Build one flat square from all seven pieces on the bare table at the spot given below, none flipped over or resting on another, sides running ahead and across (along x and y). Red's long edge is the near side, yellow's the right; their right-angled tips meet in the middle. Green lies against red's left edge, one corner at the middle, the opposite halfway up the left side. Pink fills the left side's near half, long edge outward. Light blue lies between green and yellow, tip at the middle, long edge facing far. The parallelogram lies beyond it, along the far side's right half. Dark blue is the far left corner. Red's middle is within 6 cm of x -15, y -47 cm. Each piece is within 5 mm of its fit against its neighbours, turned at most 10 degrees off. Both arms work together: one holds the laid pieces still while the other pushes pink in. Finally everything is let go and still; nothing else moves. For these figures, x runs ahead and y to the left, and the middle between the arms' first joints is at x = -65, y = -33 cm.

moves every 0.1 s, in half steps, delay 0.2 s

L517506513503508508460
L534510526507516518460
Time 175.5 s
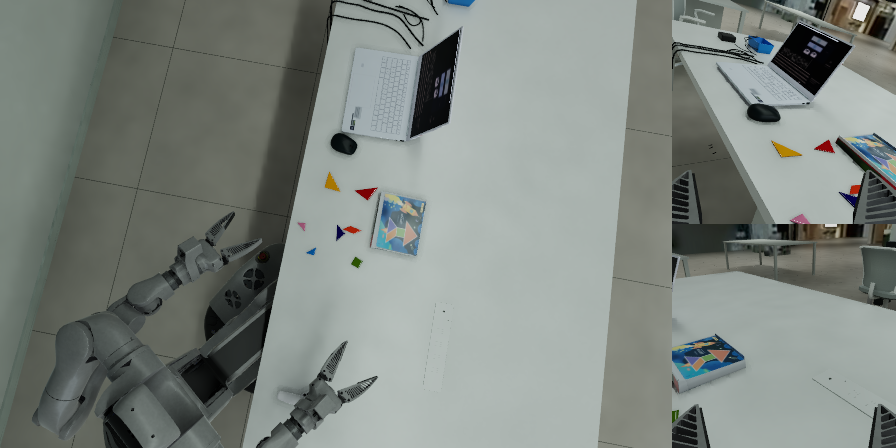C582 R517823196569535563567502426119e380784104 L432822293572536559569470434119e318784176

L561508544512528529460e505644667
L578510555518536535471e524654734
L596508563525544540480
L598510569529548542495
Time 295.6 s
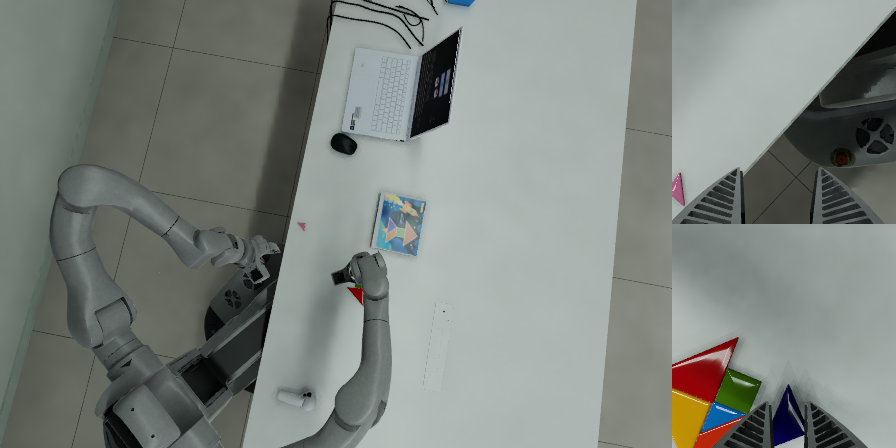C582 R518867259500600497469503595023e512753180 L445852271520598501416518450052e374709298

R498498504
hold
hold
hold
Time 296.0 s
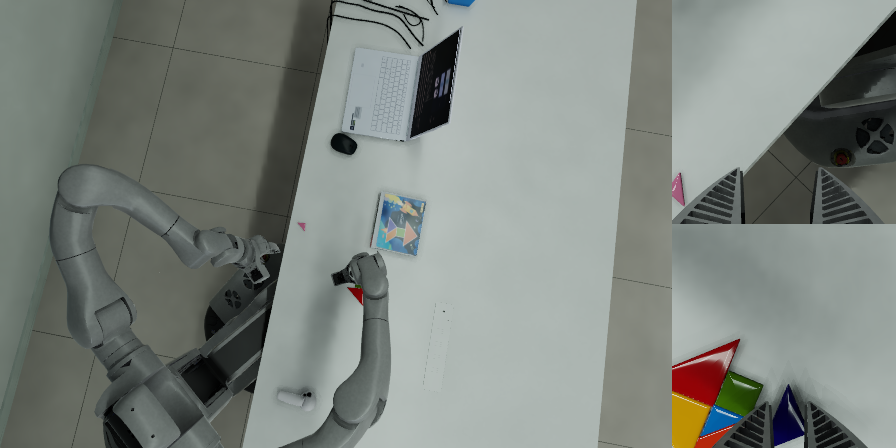C582 R517867259500600497469503595023e512752180 L445852271520598501416518450052e374709298

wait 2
R498504502
R496508502500498498500
R498508500
R500508498
R504506500
R502506498
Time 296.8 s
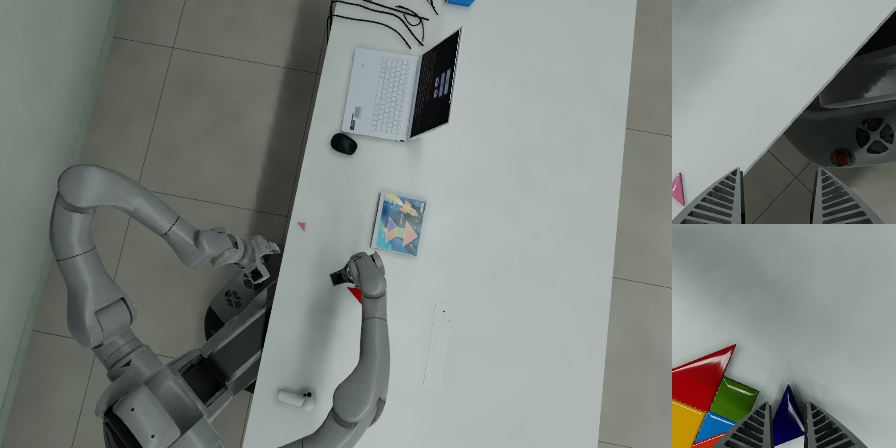C582 R516868260501600498468502595023e512752181 L445852271520598501416518450052e374709298

R502506498500500500514
R502506498500500500506
R504504498e498494504
R504504498e498494504
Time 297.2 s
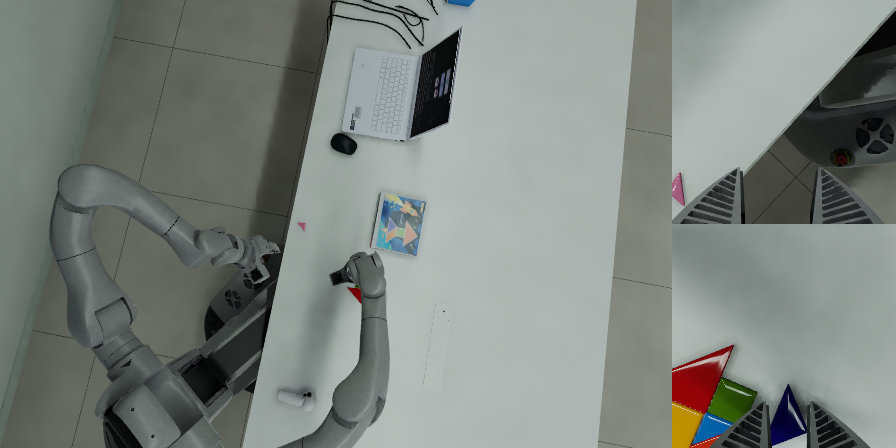C582 R516868260501600498468502595029e512752181 L445852271520598501416518450052e374709298

R502496504
hold
hold
R500492502
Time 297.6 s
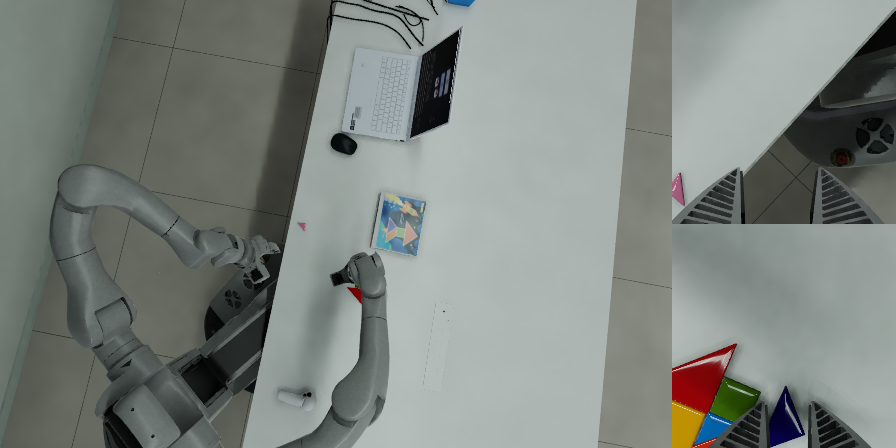C582 R517869259501600497468503595029e512752181 L445852271520598501416518450052e374709298

R500484500
R493486510500480500500
R487490521498462500500
R480498533500448500495
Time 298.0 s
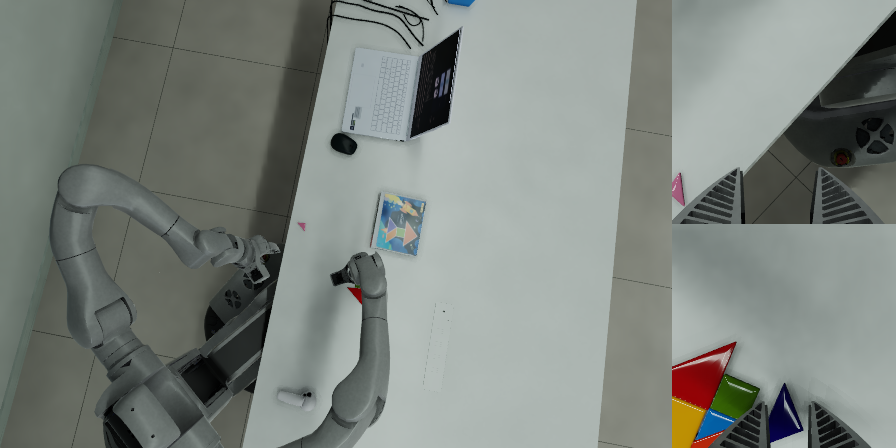C582 R517867260501600498465502594029e511751182 L445852271520598501416518450052e374709298

R474506534500444502495
R479512519500466502494
R483514507500488502494
R494512500500498500494
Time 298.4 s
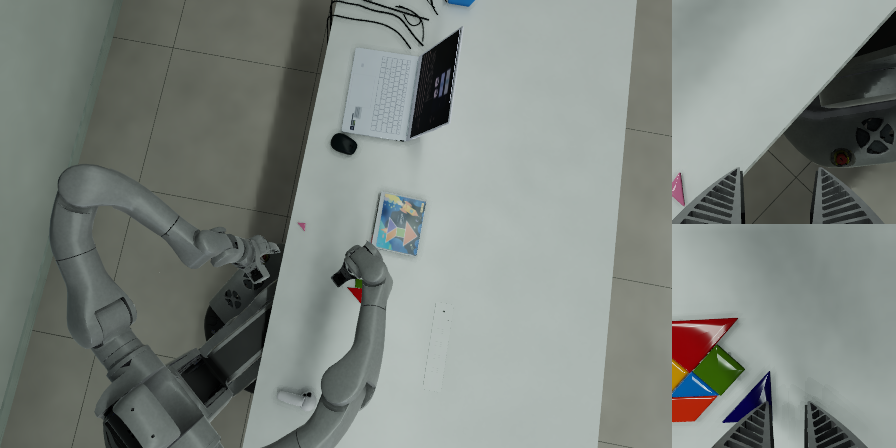C582 R515866265502600498437503578022e507755189 L445852271520598501416518450052e374709298

R496510500
R498508500
R500508500
R500506500
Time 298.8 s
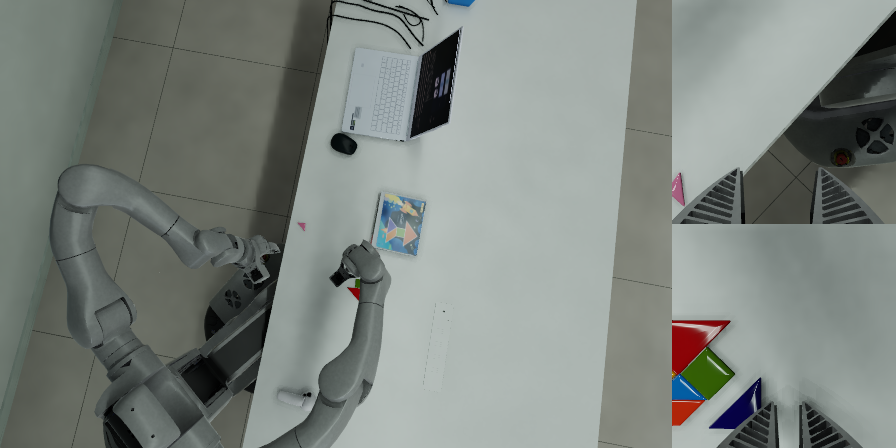C582 R513868266502600498435503576016e505756190 L445852271520598501416518450052e374709298

R500506498
R500504498
R500504498
R500504498
R500504498
R500504498
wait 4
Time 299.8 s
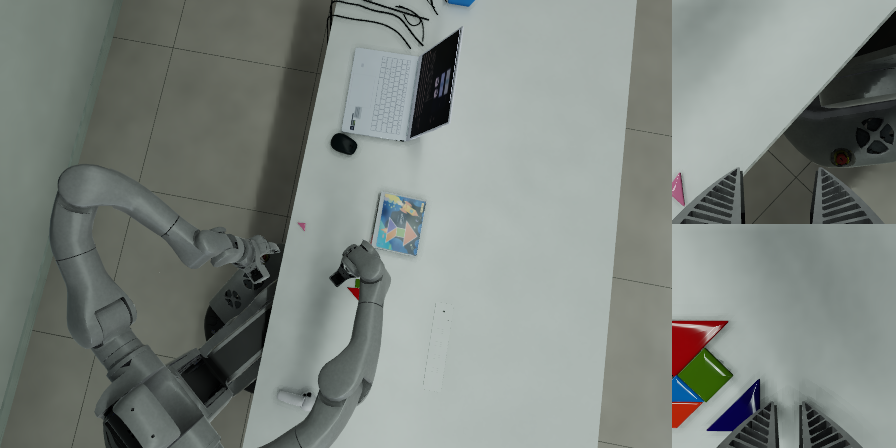C582 R513869266502600498435503576016e505757190 L445852271520598501416518450052e374709298

R500500500500500500540
R500500500500500500540
R500500500500500500528
R500500500500500500509
hold
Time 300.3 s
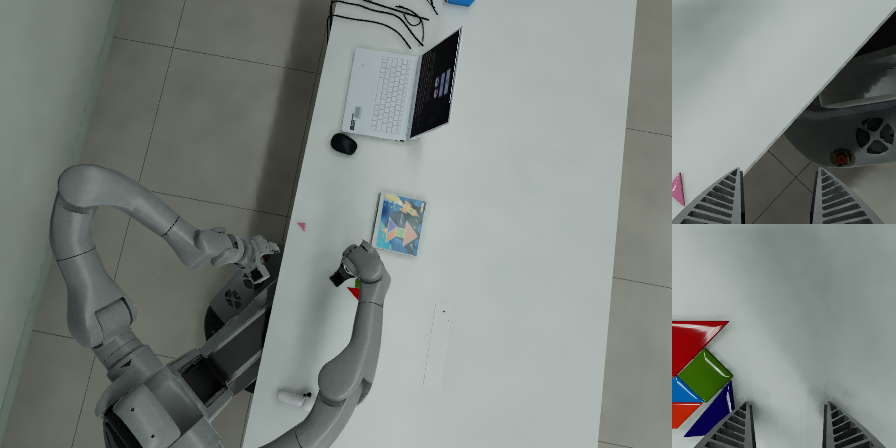C582 R513869266502600498435503576056e505757190 L445852271520598501416518450052e374709298

hold
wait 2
R500500500500500500508
R500500500500500500508
R500500500500500500505
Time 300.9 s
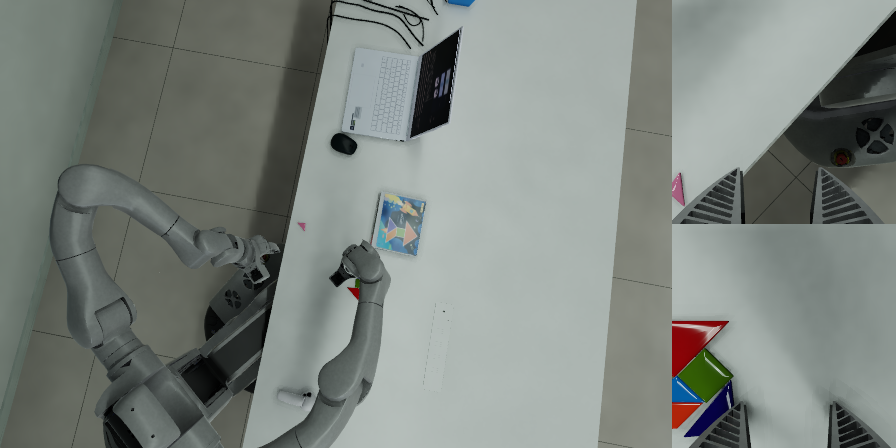C582 R513869266502600498435503576060e505757190 L445852271520598501416518450052e374709298

hold
hold
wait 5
R500482500500500500466
R500464500500500500466
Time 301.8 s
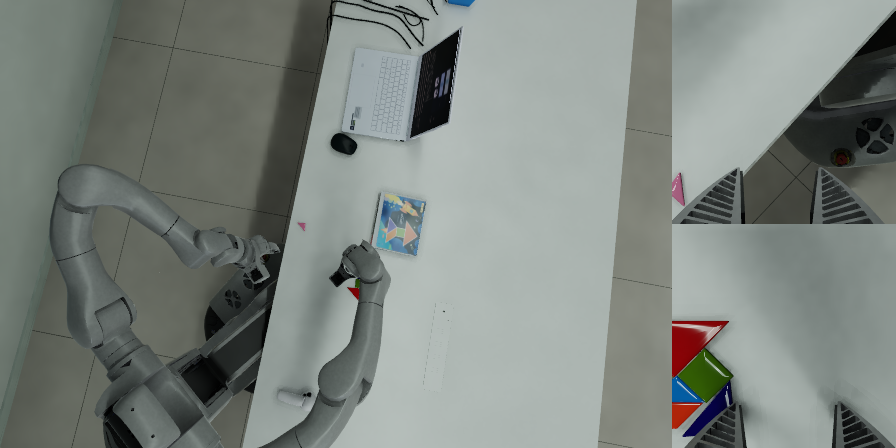C582 R513869266502600498435503576065e506756190 L445852271520598501416518450052e374709298

R510462501502518500483
R516470503502536502505
R528476500504558504500
R532478500506574504500
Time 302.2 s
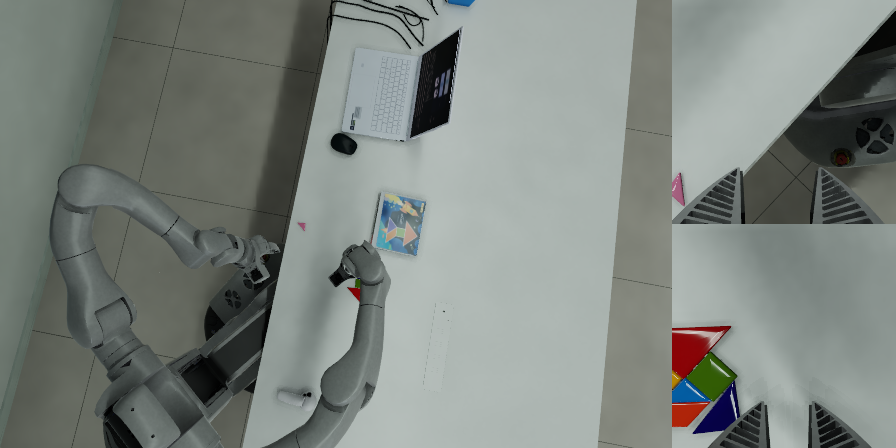C582 R514864265501600498444502583030e508753187 L445852271520598501416518450052e374709298

R538480499506586506500
R540480499503592508500
R542488497501594510500
R540492499501594510500
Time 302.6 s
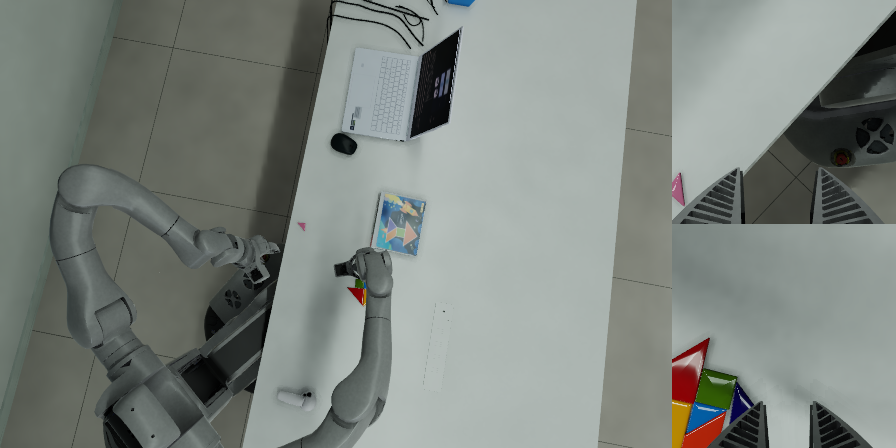C582 R520862264495600502499498600031e512751181 L445852271520598501416518450052e374709298

R536502496501588510500
R530506496501582510500
R522508495499564510500
R520510497499550508500e496530502
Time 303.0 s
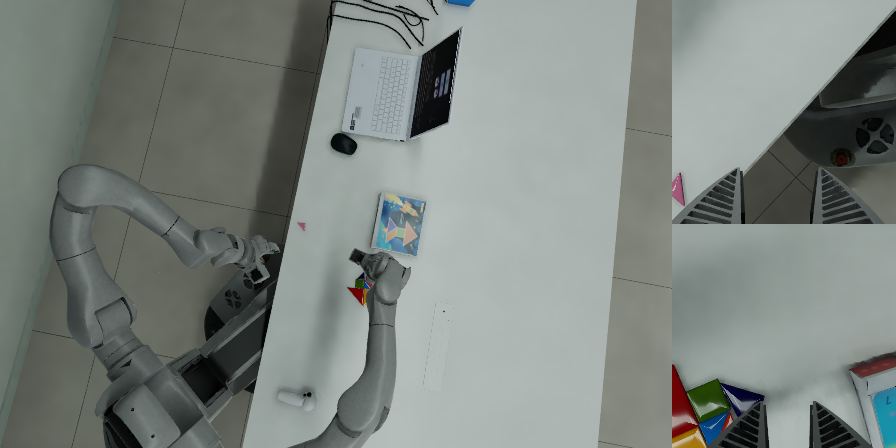C582 R527862264492599506552499585031e514752178 L445852271520598501416518450052e374709298

R510518503502528506500e494532502
R502532498500514504500
R500518502
R495502508
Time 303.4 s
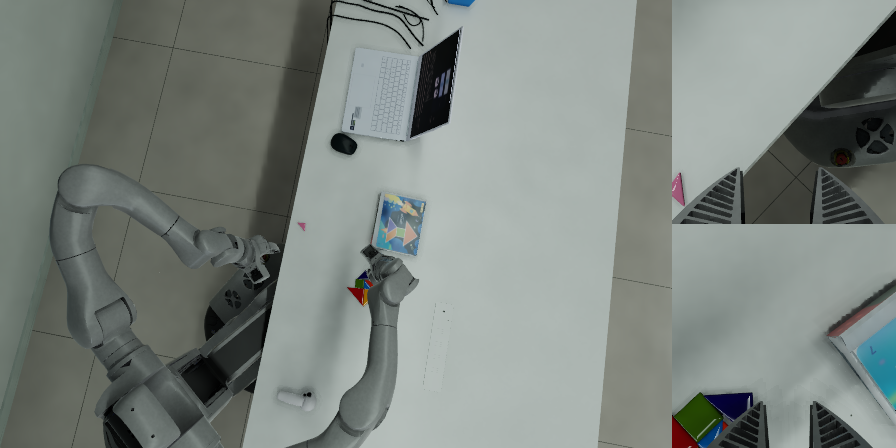C582 R531866262490599508575503566031e513757178 L445852271520598501416518450052e374709298

R495494508
R495494508
R495494508
R495494508
R498496504
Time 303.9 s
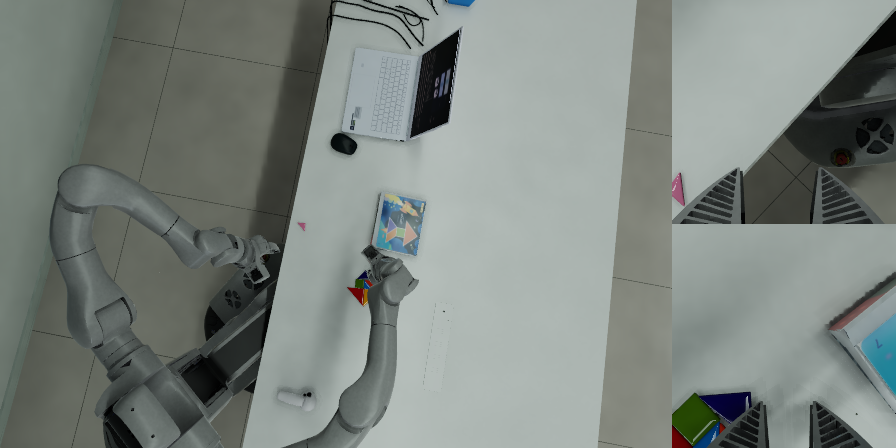C582 R531867263489599508576503565031e513758178 L445852271520598501416518450052e374709298

hold
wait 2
R502504504
R504508504
R500510502
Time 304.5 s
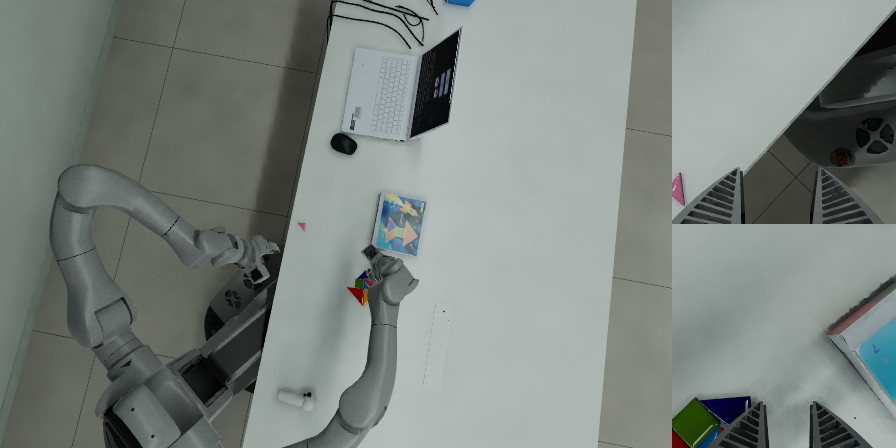C582 R531866263489599509576503565031e512758178 L445852271520598501416518450052e374709298

R498508500
R498506500
R498506500
R498504500
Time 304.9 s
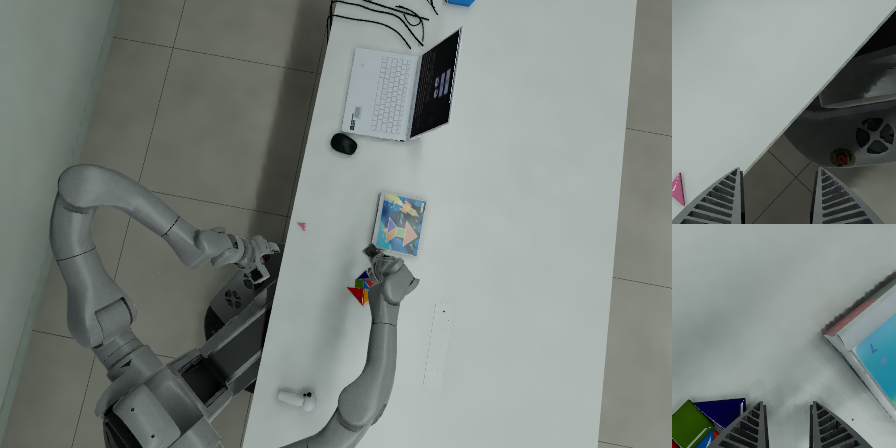C582 R531868264489599509576503565031e512759179 L445852271520598501416518450052e374709298

R500504500
hold
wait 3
R502500500500498500513
R502500500500500500513
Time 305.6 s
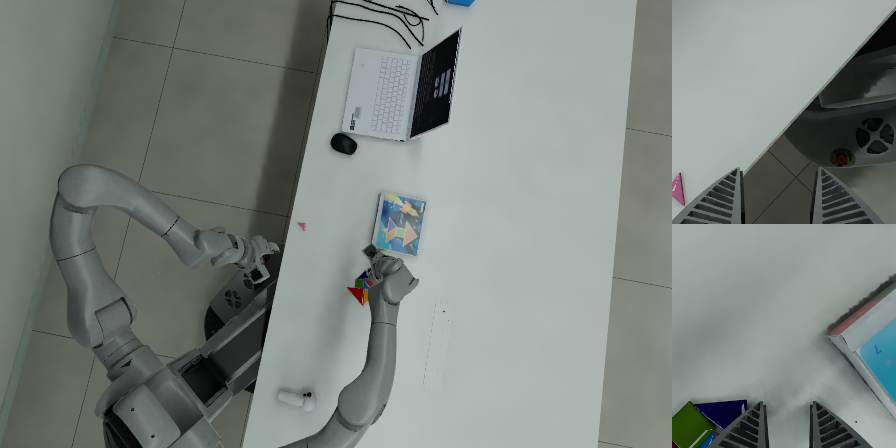C582 R531868264489599509576503565031e512760179 L445852271520598501416518450052e374709298

R498502498500500500508
R498502498
hold
hold
